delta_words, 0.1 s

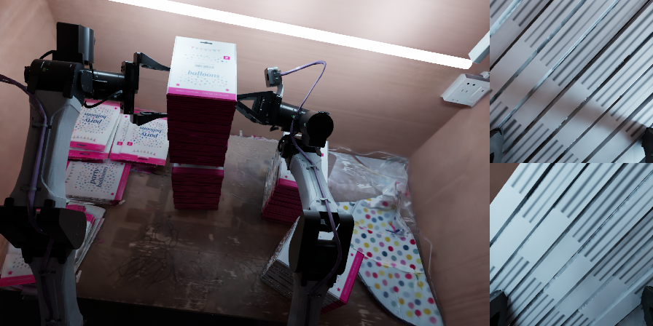R 60 504 496, -98 -12 13, -1 76 65, 88. L -93 499 492, 93 25 25, 0 -71 71, 89. Camera 893, 13 83 55, 99 -15 0

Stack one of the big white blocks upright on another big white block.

R left 29 up 11 near 19 tipaway 3 ccw 2 tipleft 1 open 1 L right 19 up 15 near 22 tipaway 2 cw 3 tipright 1 close 1
